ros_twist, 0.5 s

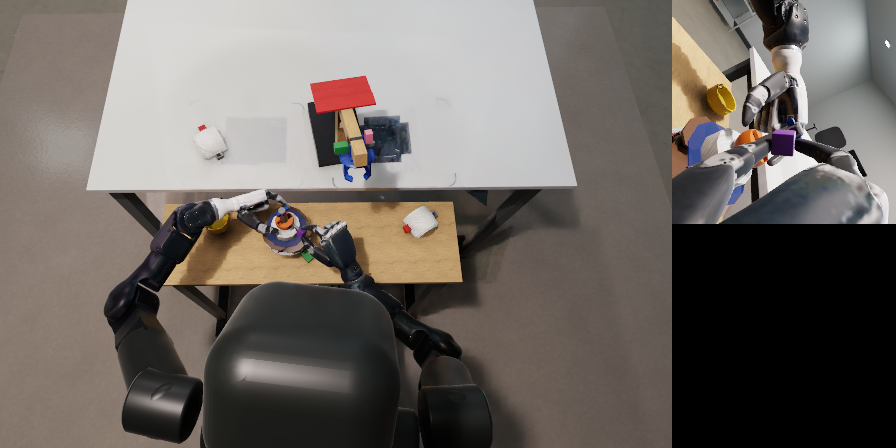R 386 55 97, 44 90 -6, 42 -14 90, 15, tips -1 93 167, 6 134 172, -6 102 117, -26 105 118, -44 107 116. L 438 114 48, -29 -82 -50, 94 -34 1, 57, tips -6 69 182, -5 144 188, 9 98 122, 27 101 123, 45 104 119. Camera 12 -37 1085, 37 1 -93, 4 -100 0

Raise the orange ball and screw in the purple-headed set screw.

right_twist: {linear: {x: 0.000, y: 0.000, z: 0.000}, angular: {x: 0.00, y: 0.00, z: 0.00}}
right_gripper: {position: 0.000}
right_thumb: {thumb_x: 0.000, thumb_y: 0.000, thumb_z: 0.000}
right_index: {index_x: 0.000, index_y: 0.000, index_z: 0.000}
right_middle: {middle_x: 0.000, middle_y: 0.000, middle_z: 0.000}
right_ring: {ring_x: 0.000, ring_y: 0.000, ring_z: 0.000}
right_little: {little_x: 0.000, little_y: 0.000, little_z: 0.000}
left_twist: {linear: {x: -0.003, y: -0.010, z: -0.006}, angular: {x: 0.00, y: -0.01, z: 0.00}}
left_gripper: {position: 0.063}
left_thumb: {thumb_x: 0.000, thumb_y: 0.000, thumb_z: 0.000}
left_index: {index_x: 0.000, index_y: 0.000, index_z: 0.000}
left_middle: {middle_x: 0.000, middle_y: 0.000, middle_z: 0.000}
left_ring: {ring_x: 0.000, ring_y: 0.000, ring_z: 0.000}
left_little: {little_x: 0.000, little_y: 0.000, little_z: 0.000}
